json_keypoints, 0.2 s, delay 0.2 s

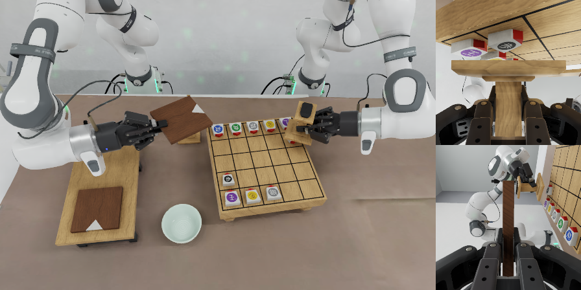R 577 -189 303, -28 96 0, 2 1 -100, 13. L 483 220 200, -31 -85 -42, 94 -34 1, 27. Camera 1052 -54 873, -59 1 -81, 0 100 2
{"right": {"points": [610.5, -304.0, 302.5, 576.7, -188.9, 319.2, 577.4, -188.7, 286.2]}, "left": {"points": [519.8, 322.1, 251.0, 505.2, 211.8, 200.4, 461.1, 227.9, 199.7]}}

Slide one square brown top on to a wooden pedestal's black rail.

{"right": {"points": [602.1, -266.4, 294.0, 566.5, -151.8, 304.1, 566.5, -151.8, 284.1]}, "left": {"points": [534.0, 259.2, 253.1, 489.3, 160.4, 200.7, 471.6, 170.5, 200.9]}}
